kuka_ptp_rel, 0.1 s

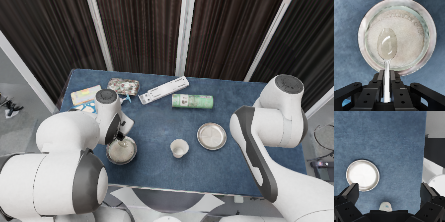R joints 0 -40 -1 -154 0 113 46, 329 -254 306, -1 1 -100, -100 2 1, 85. L joints -1 -6 2 -160 10 152 63, 373 267 103, -3 8 -100, -90 43 6, 7. Camera -46 34 1172, 46 1 -89, 6 -100 2

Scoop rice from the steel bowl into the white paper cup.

L: PTP_REL {A1 1.98, A2 1.13, A3 -3.16, A4 -0.25, A5 7.15, A6 0.92, A7 -7.86}
L: GRIP(0.3)
